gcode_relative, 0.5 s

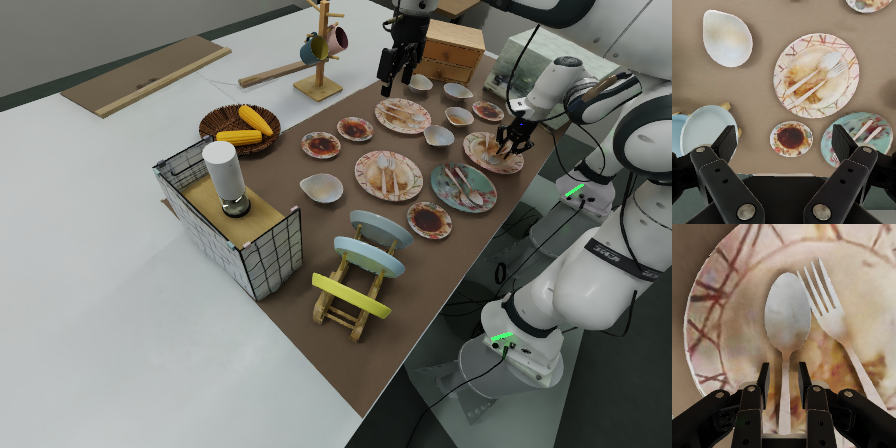R 309 -151 24, -1 1 -100, 99 -16 -1, 30. L 574 353 340, -8 2 -100, 1 -100 -2, 88. Camera 263 988 723, 31 -50 -81, -74 -66 11

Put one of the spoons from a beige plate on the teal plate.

T1 G91 G1 X-0.2 Y0.1 Z-0.6 A0.0 B0.0 C0.0 S29.5
